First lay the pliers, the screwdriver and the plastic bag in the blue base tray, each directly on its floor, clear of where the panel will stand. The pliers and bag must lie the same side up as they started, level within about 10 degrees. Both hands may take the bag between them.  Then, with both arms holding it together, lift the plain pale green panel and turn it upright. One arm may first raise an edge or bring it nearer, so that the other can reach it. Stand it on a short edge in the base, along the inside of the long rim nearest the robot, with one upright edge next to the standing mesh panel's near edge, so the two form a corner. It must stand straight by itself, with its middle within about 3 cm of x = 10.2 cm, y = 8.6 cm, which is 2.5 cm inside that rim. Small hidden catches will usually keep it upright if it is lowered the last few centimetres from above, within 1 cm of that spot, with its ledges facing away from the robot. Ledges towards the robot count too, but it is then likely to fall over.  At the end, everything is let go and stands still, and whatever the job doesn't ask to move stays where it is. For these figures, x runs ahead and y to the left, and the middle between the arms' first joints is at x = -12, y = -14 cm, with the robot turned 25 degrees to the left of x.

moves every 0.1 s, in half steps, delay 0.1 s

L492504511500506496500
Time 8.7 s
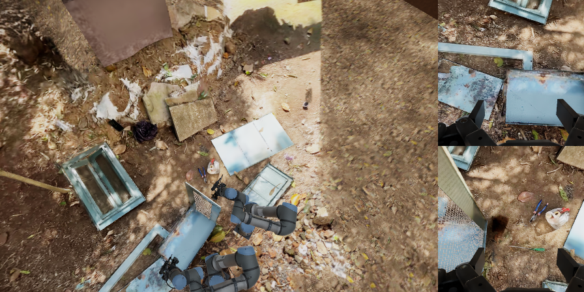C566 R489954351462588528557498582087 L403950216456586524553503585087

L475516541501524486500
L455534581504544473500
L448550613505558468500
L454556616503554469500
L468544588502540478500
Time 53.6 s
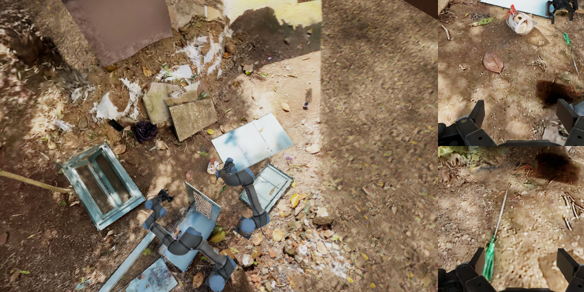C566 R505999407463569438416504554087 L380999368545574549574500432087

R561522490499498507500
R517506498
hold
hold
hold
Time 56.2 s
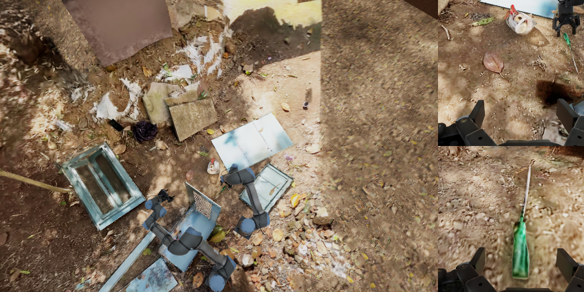C566 R513999398461567437415500553070 L380999368545574549574500432087

R498500501500500500460
R498500501500500500460
R498498501500500500460
R498498501500500500466
R498500501500500500478
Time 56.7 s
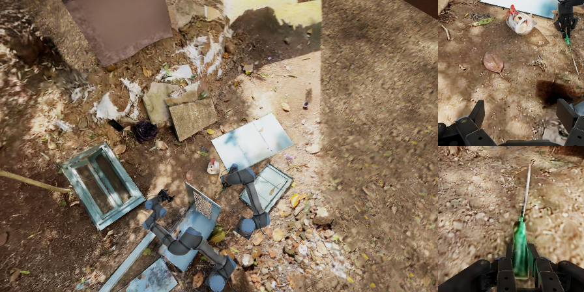C566 R513999398461567437415500553022 L380999368545574549574500432087

R498500501500500500478
R498498501500500500478
R498498501
hold
R498500501
R498500501
R501488497
R502476492
R504466491
R503466494
R503466494
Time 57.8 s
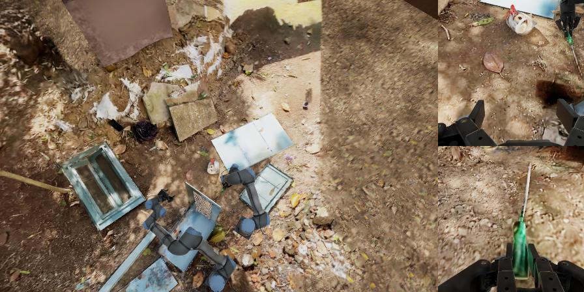C566 R513999396461567437415500553022 L380999368545574549574500432087

R505466493
R506466494
R506468494
R503478496
R502488499
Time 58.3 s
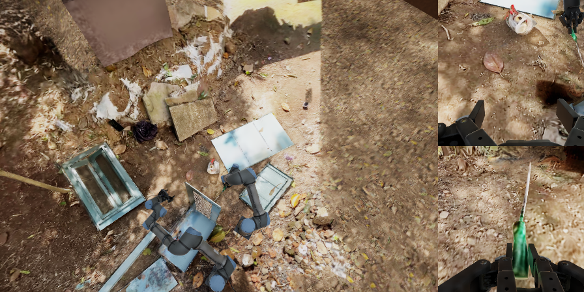C566 R514999394461567437415500553022 L380999368545574549574500432087

R499496503
R499496503
R499496503
R499496503
R499498503
R499498503
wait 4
R484492509
R440478524502502495490
R375456538503504489490
R316434543503506485490
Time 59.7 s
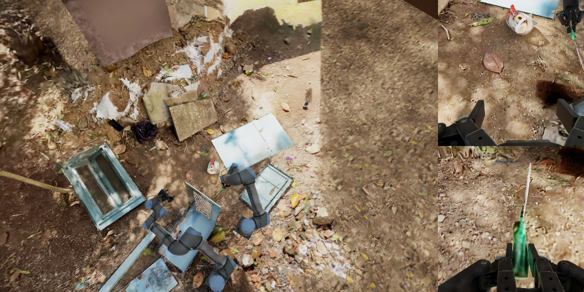C566 R505999398462569438416502554022 L380999368545574549574500432087

R277414535504508486490
R263404517504510486490
R274402495503508489490
R312414481502506492490
R375440479
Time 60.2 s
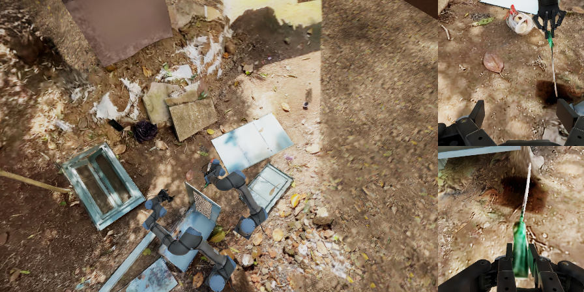C566 R456999401466574442420509559022 L380999368545574549574500432087

R441472489
R485494497
R498500501
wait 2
R465482499499502503490
R379434486500506509490
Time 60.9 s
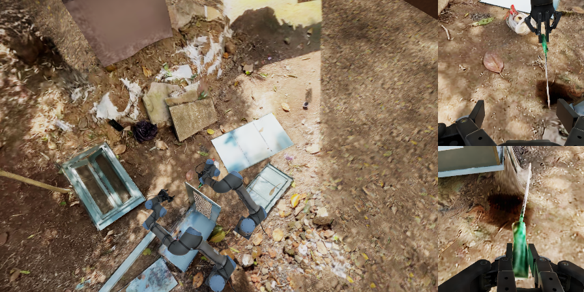C566 R448999399465574443420509560022 L380999368545574549574500432087

R277372462498510517490
R324394466499508514490
R314376442493506517490
R322368424491504516490
R345384432492502514490
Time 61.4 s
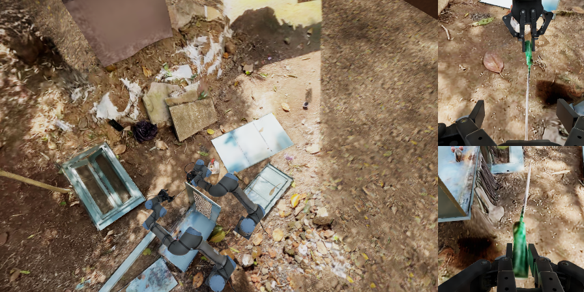C566 R411999391455569443423502564022 L380999368545574549574500432087

R413428454495500507490
R473476483
R476480486
hold
hold
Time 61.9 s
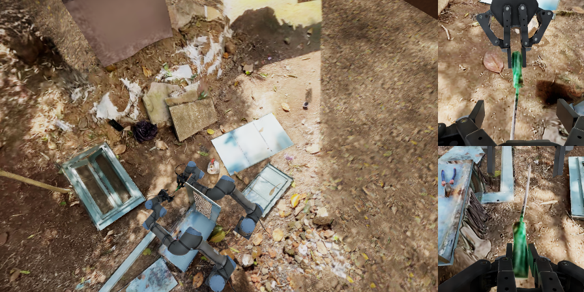C566 R394999383451564441423500564022 L380999368545574549574500432087

hold
L506508506499502498464
L511518512499502498464
L516524516502502499465
L511516512502500499481
L510516510502500499495
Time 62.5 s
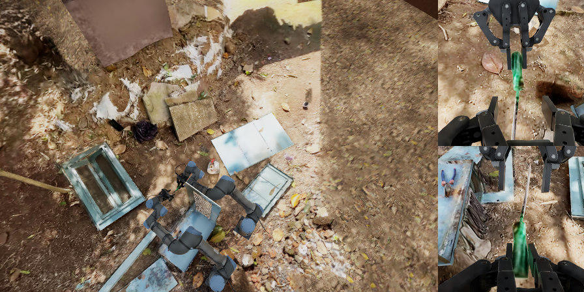C566 R394999383451564441423500564022 L382999370546574549573500432054

L512520514
L514524517
L511518512
L510518510
L512518514
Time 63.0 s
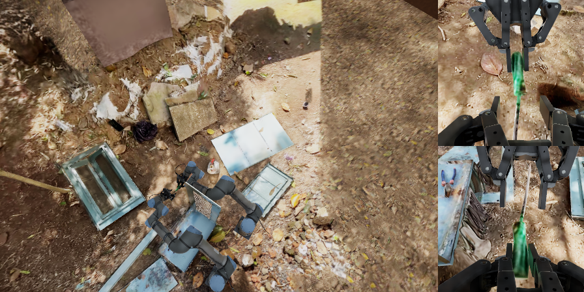C566 R394999383451564441423500564022 L384999372547574549573499432051

L516524516502500499500
L511516512
L508514511
L510516510
L507512510
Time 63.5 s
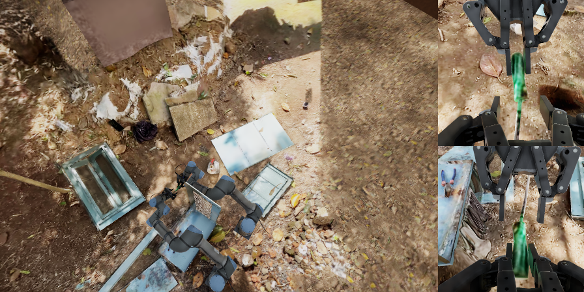C566 R394999383451564441423500564022 L387999375547573549573500431051

L506506506
L503506505502502499500
L503506505
L503504505
L502500504500500500460
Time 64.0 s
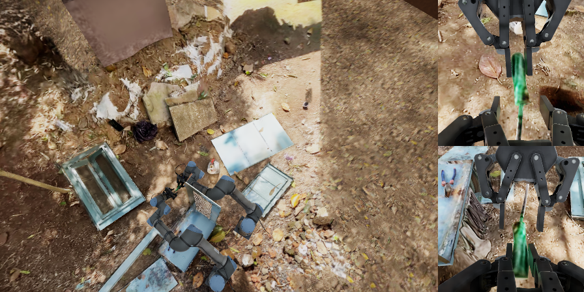C566 R394999383451564441423500564022 L388999376548573549572500431051

L501500502500500500460
L500500500500500500460
L500500500500500500464
L499498503500500500478
L499498503500500500479
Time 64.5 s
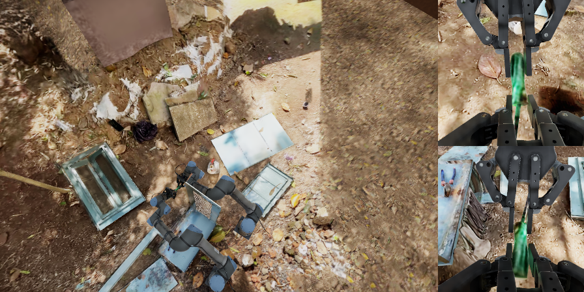C566 R394999383451564441423500564022 L388999376548573549572499431021

L499498503500500500479
hold
hold
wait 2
R500500500500500500519
R500500500500500500519
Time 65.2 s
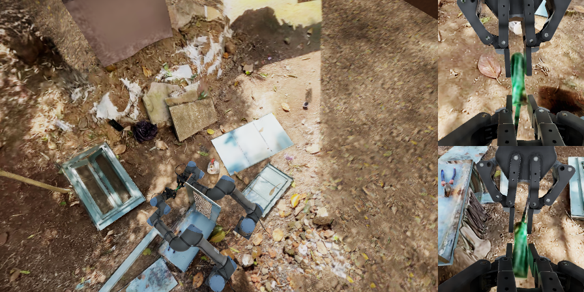C566 R394999383451564441423500564022 L388999376548573549572499431021

R500500500500500500519
R500500500500500500512
hold
hold
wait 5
R505496504500500500540
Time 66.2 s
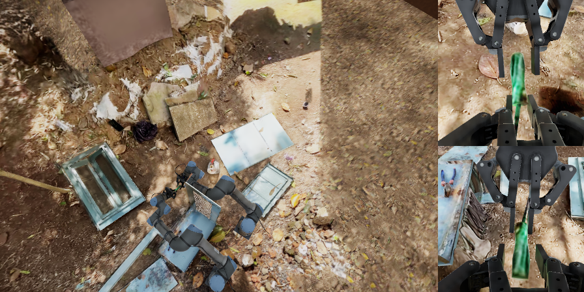C566 R394999383451564441423500564041 L388999376548573549572499431021

R507492508500500500540
R510490510500500500540
R508490511500500500533
R506488511500500500520
R506490511500500500507
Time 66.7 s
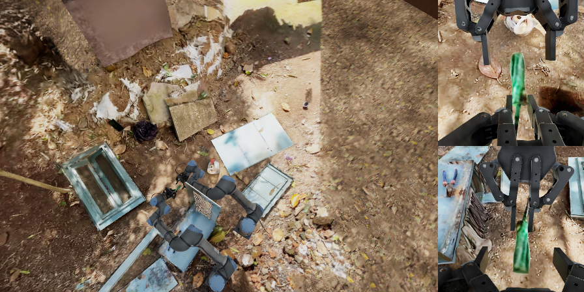C566 R396999384451564441423501564087 L388999376548573549572499431021

R505492509
R505492509
R504492507
R504492507
R504494507
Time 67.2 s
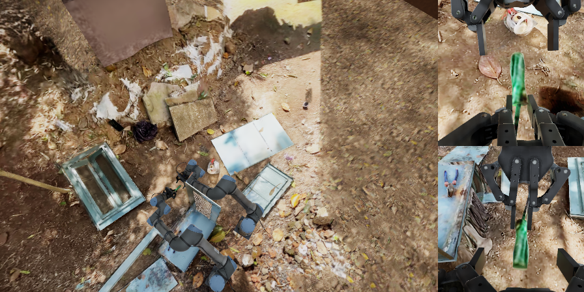C566 R397999386451564441423501564087 L388999376548573549572499431021

R504494507
R503494505
R501494506
R501494506
R504496507
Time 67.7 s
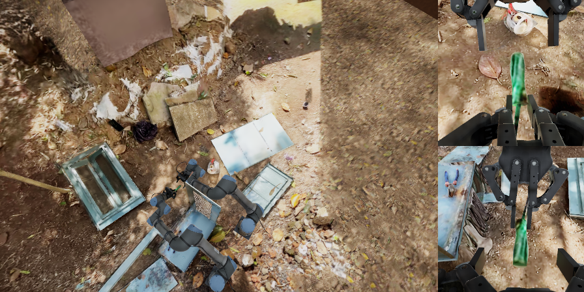C566 R397999386451564441423501564087 L388999376548573549572499431021

R503496505
R503494505
R503494505
R503494505
R503496505
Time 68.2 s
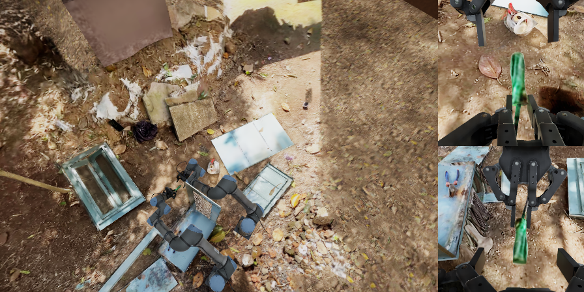C566 R398999387451564441423501564087 L388999377548573549572499431021

R503496505
R503496505
R500496504
R499496503
hold
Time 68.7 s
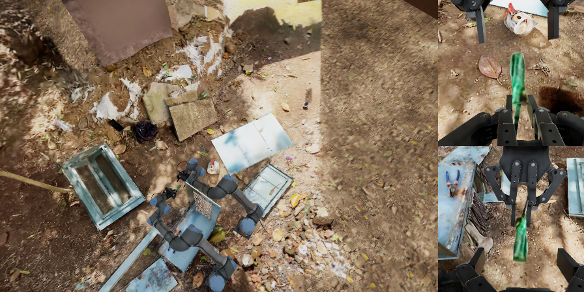C566 R398999388451564441423501564087 L388999377548573549572499431021

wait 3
L496502493
L489508476501498502490
L479518452
L467522427502496504490
L461526403502494504490
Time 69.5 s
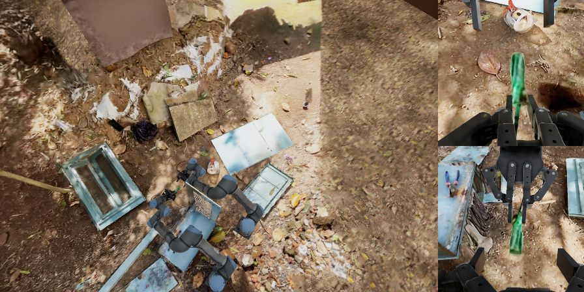C566 R399999388451564441423501564087 L385999370547573550573500432021

L462530380503492505490
L467534363503492505490
L477534349504492507490
L490534339503492505490
L505532333504492507490
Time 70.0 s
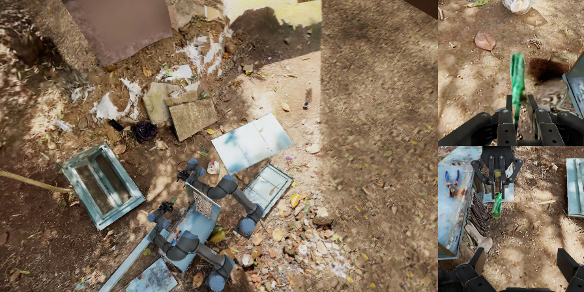C566 R398999388451564441423501564087 L379999342541573554577504436021

L520528336503492505490
L534524340504492507490
L546518350503492505490
L555516363503492505490
L561510378503494505490
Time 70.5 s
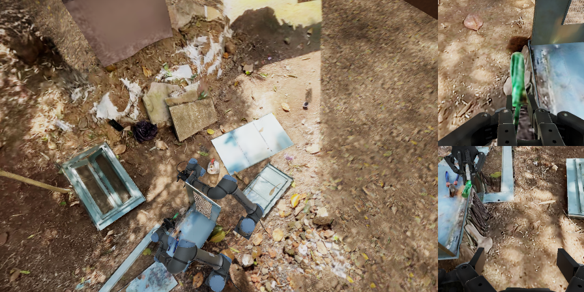C566 R398999388451564441423501564087 L386999307534573558580509441021

L558506398501494506490
L554502418500496504490
L543500440
L527498465501498502490
L512498484
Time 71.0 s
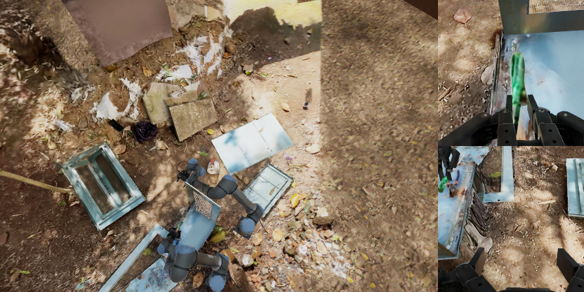C566 R398999388451564441423501564087 L398999287530574560582512444021

L503498496
hold
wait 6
L509512479499498498490
L537540430496494497490
L575568377494490494490
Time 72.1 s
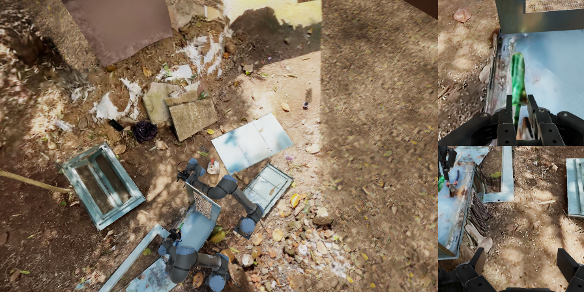C566 R398999388451564441423501564087 L400999282529574561583512446021

L610576351493486490490
L615558369493486490490
L589534413494490494490
L545514462
L511506492
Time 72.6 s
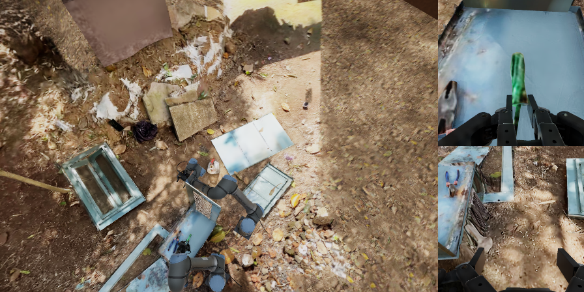C566 R398999388451564441423501564087 L420999258528575560588505453021

hold
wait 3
L500512500
L500524500
L502522499
L500522500
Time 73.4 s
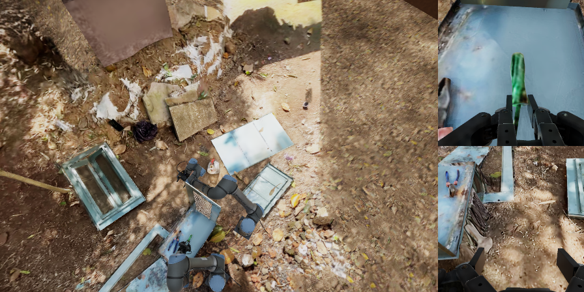C566 R398999388451564441423501564087 L421999257528575560588504453021

L500524500
L500522500
L500520500
L500520500
L500520500
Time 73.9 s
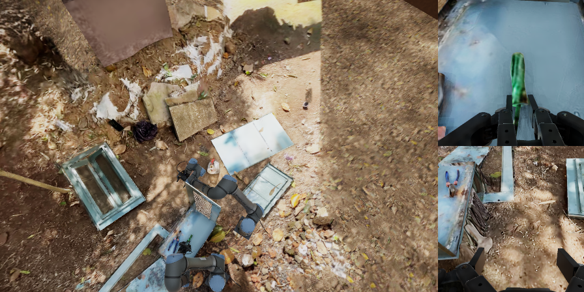C566 R398999388451564441423501564087 L421999257528575560588505453021

L500514500
L500508500
L500508500
L500504500499500498540
L500502500499500498540
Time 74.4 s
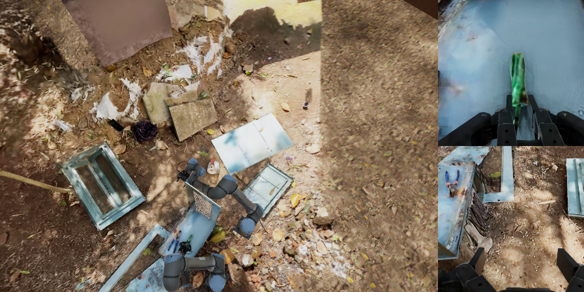C566 R398999388451564441423501564087 L421999257528575560588505453021

L502500499499500498540
L500498500500500500540
L500498500500500500540
L500498500500500500534
L500498500500500500522
